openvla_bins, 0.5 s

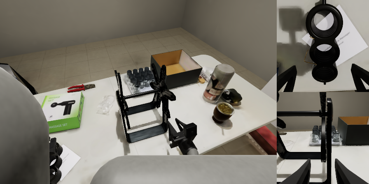R 149 130 590, -32 -69 65, 95 -23 22, 37. L -383 263 558, 0 71 71, 95 -23 23, 82. Base. Camera 679, 0 -70 -72

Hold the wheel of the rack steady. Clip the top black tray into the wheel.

127 127 130 128 129 129 104 129 133 134 128 129 127 232 128 128 128
